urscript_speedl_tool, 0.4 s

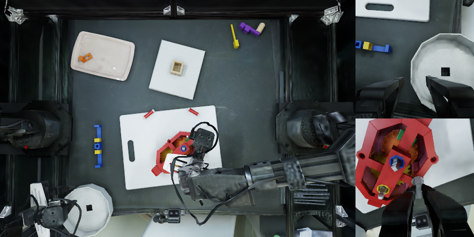R 40 592 -125, 0 100 0, 95 0 -32, 8. L -341 618 -231, 40 92 6, 17 -1 -99, 36. Camera 701, 1 100 3, 100 -1 0

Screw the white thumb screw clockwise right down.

speedl(in_tool([-0.001, 0.000, 0.002, -0.01, 0.00, 1.85]), a=5) # right
rq_move(255) # right
speedl(in_tool([0.000, 0.000, 0.000, 0.00, 0.00, 0.00]), a=5) # left
rq_move(103) # left
